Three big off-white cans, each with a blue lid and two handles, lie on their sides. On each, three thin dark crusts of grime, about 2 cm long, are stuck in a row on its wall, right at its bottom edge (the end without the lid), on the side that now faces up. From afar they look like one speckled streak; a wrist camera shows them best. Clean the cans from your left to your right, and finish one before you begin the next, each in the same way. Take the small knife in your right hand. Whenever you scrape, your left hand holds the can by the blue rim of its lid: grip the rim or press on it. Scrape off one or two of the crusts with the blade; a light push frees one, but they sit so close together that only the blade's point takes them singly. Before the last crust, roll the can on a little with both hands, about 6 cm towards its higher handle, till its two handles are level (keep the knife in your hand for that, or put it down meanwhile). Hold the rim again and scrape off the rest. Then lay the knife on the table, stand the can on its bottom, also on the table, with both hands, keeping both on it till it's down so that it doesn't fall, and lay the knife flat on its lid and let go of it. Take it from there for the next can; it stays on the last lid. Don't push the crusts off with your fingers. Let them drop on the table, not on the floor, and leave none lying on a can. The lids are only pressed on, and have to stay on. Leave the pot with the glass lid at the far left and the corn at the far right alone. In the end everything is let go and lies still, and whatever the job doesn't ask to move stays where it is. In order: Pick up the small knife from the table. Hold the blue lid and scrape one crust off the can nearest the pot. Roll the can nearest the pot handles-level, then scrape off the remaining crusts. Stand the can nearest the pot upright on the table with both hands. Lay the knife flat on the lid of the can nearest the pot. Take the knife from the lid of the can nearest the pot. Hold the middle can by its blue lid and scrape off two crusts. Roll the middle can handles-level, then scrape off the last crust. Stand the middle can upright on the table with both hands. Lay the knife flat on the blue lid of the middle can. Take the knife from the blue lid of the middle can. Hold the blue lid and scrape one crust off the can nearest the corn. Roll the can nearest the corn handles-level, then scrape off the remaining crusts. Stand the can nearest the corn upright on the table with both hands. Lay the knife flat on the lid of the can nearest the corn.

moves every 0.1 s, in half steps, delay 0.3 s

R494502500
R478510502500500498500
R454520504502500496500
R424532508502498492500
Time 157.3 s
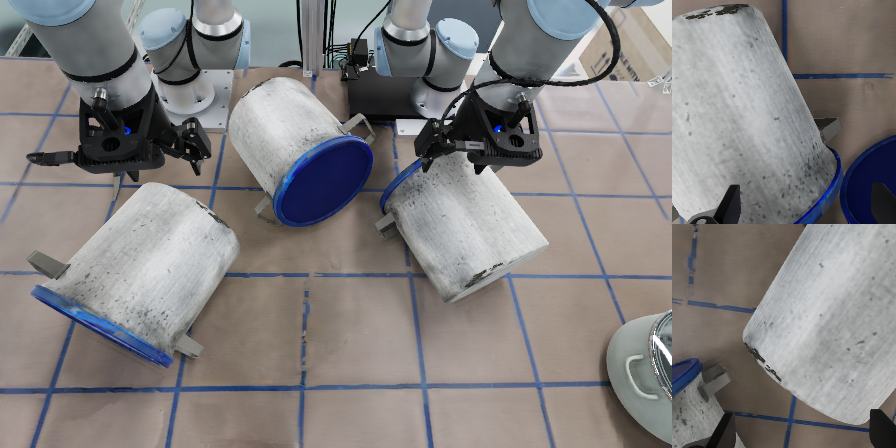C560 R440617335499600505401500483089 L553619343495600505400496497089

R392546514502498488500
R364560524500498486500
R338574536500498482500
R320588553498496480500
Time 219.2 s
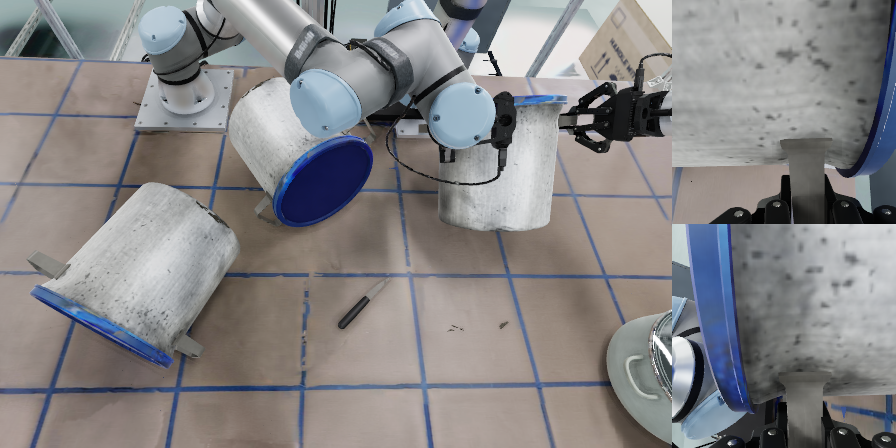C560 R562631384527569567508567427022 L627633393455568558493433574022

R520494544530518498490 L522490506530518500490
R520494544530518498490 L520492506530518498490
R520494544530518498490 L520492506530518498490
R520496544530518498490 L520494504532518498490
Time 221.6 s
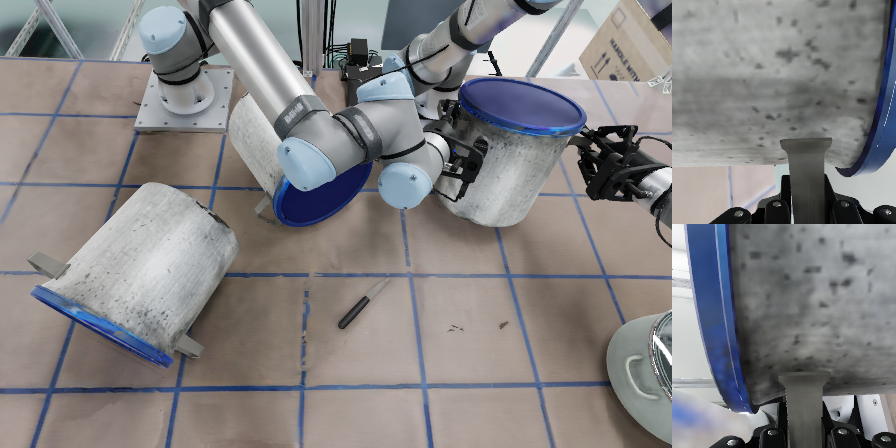C560 R570635394551531580495594467022 L635635384479532592506406534022

R494514466 L494514468
R494516468 L494516468
R494516468 L494518470
R496518470 L496518470
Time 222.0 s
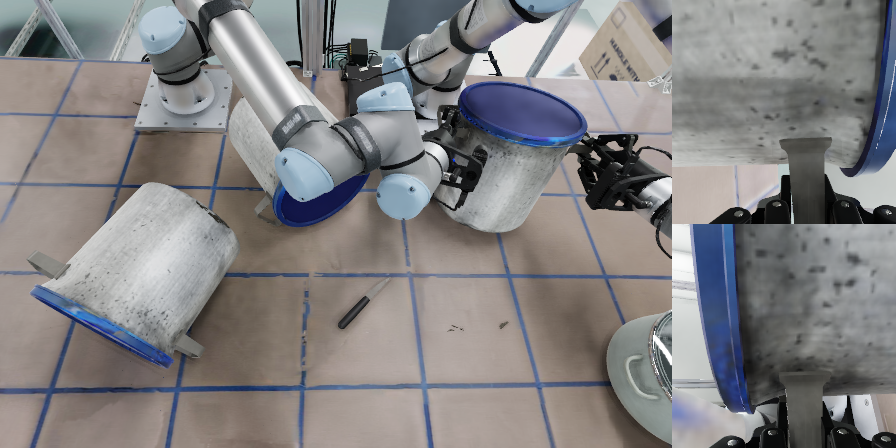C560 R570637390551531580495594467022 L634636380479532592506406534022

R496516476 L496516476
R496516478 L496516478
R496516482 L496516480
R496516482 L496516482
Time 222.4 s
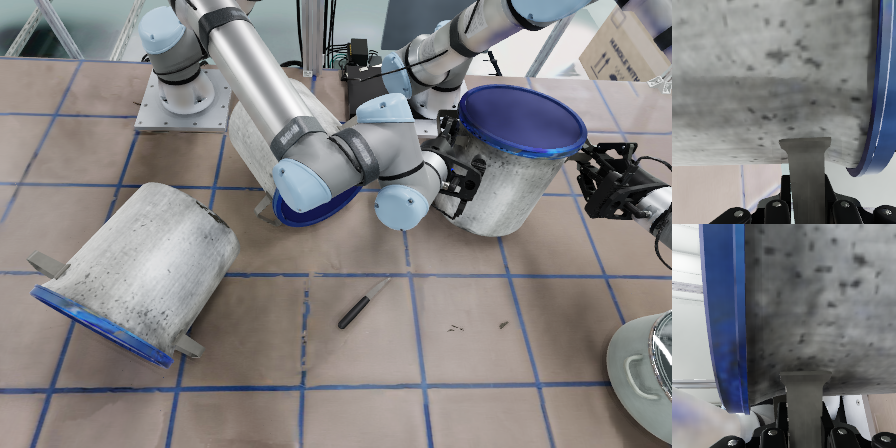C560 R569638386551531580495594467022 L634638377479532592505406534022

R496516484 L496516482
R496516484 L496516484
R496514488 L496514486
R498514490 L496512488
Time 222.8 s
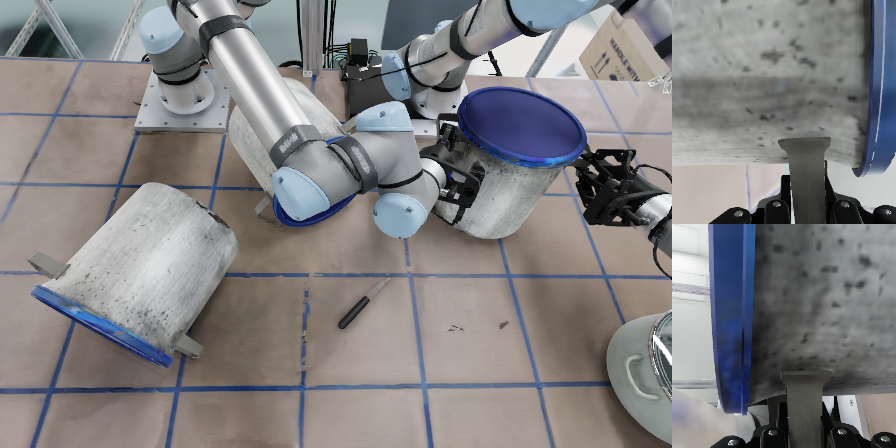C560 R569640384551531580495594466022 L634640374479532592505406534022

R498512490 L496512490
R498512492 L498510490
R498512492 L498510490
R498510492 L498510490
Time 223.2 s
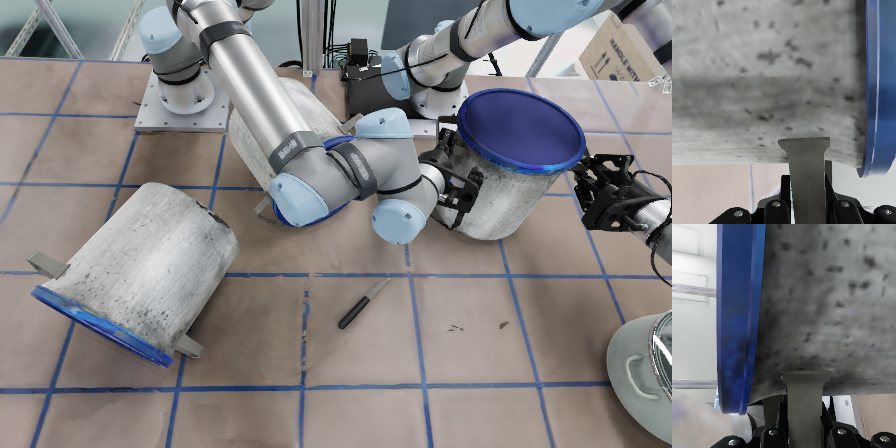C560 R568641382551531580495594466021 L633641373479532592505406534022

R498510492 L498508492
R498510494 L498508492
R498510494 L496508494
R498510494 L496508494
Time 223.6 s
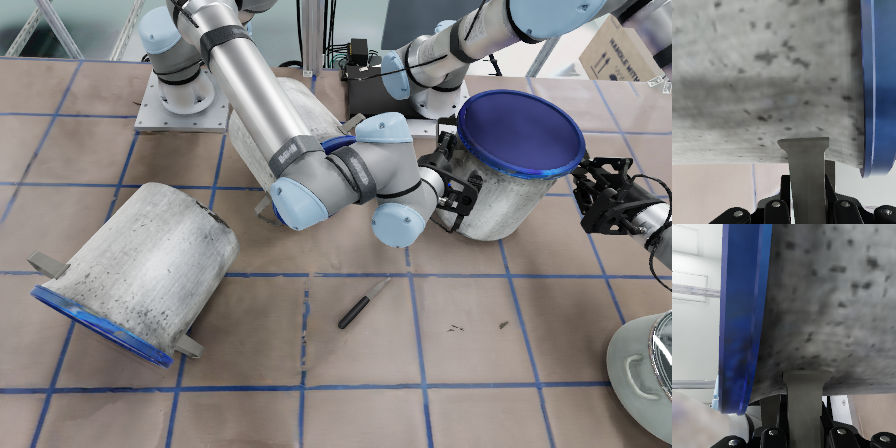C560 R568643381551531580495594466021 L633642372479532592505406534023

R498510494 L496508494
R498508494 L498506494
R498508494 L498506494
R498508496 L498506494
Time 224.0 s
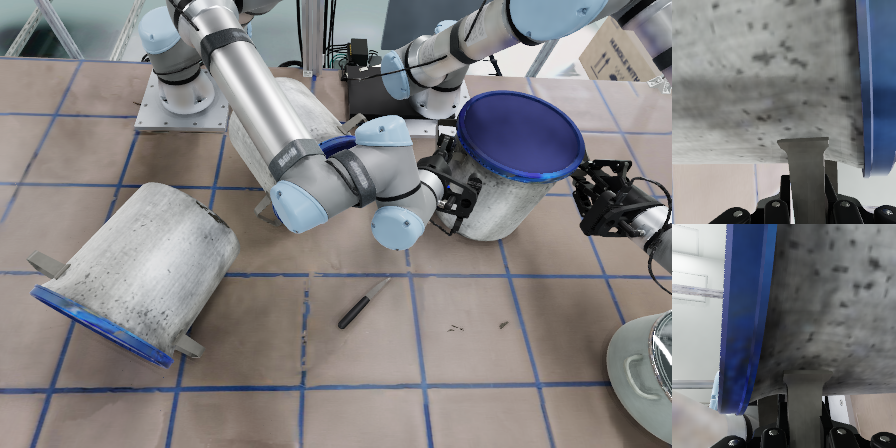C560 R568643380551531580495594466021 L633643371479532592505406534023

R498508496 L496506494
R498508496 L496506494
R498510496 L496506494
R498508496 L498504494
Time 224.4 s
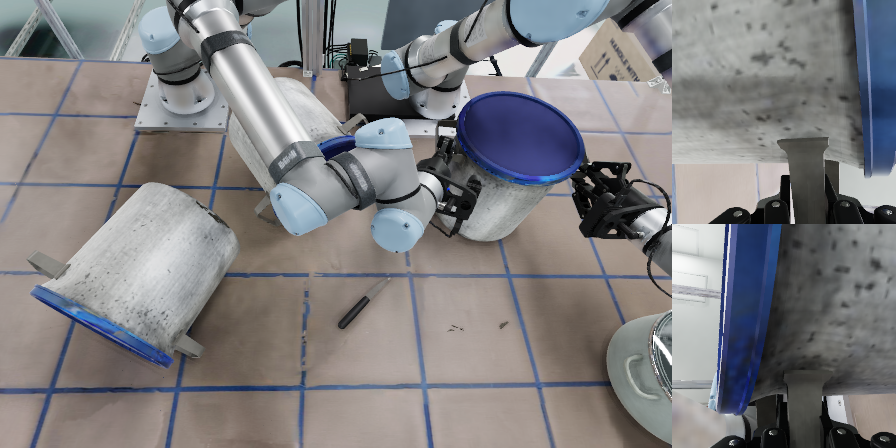C560 R568644380551531580495594466021 L633644370479532592505406534023

R498508498 L498504496
R498506498 L498502496
R498504500
R498504500
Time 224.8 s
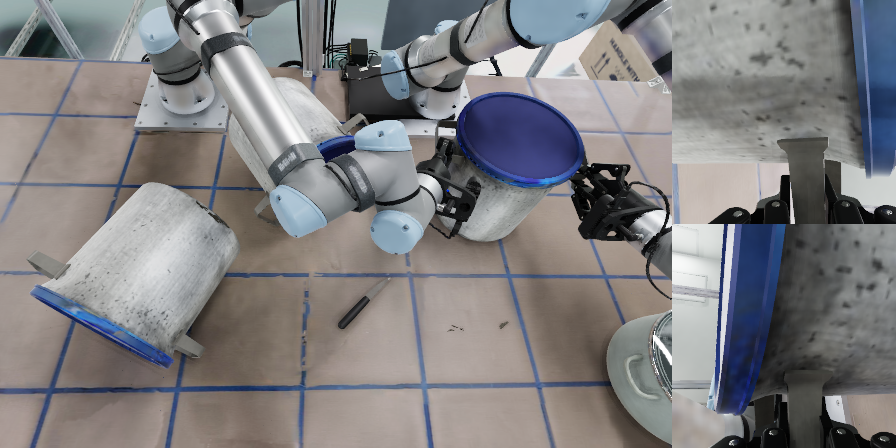C560 R568645379551531580495594466021 L633645370479532592505406534023

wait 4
L500498502500500500518
L500498502500500500518
L500498500500500500518
L500498500500500500518
L502494492500500500517
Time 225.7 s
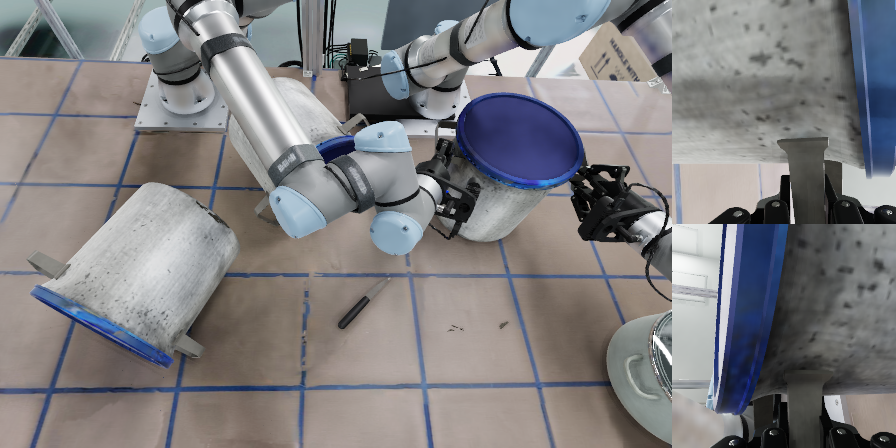C560 R568645379551531580495594466021 L633645369479532592505406534023

L506494482
L508492474
L508492468
L508492466
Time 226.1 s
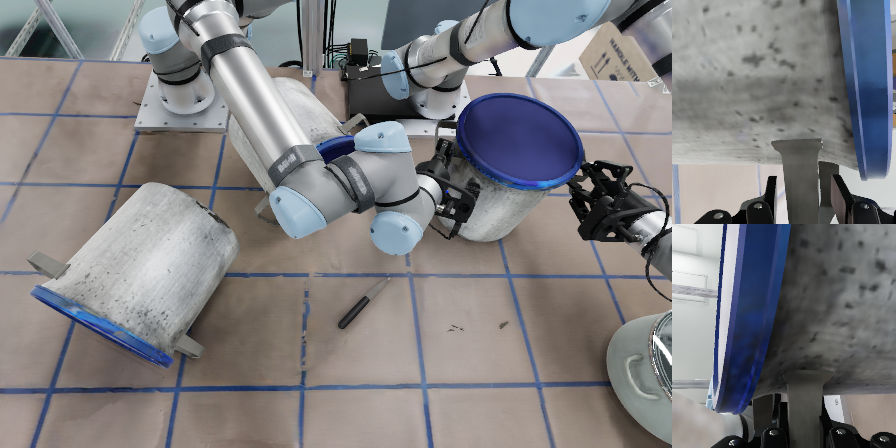C560 R568645379551531580495594466021 L633644369479532592506406534041

L510492464
L510492462
L510492462
L508472464496498500500
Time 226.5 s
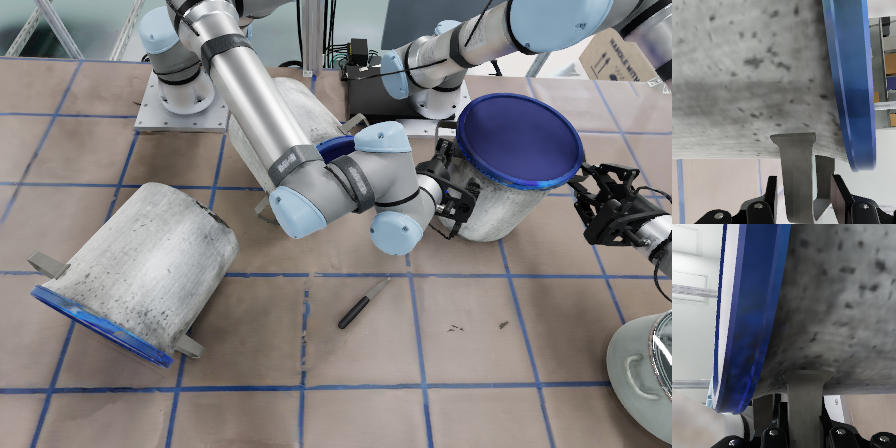C560 R568645379551531580495594466021 L633643366479532592506406534040

L508454468490496502500
L504412476478490504489
L502378484468486508489
L502346492458482510481
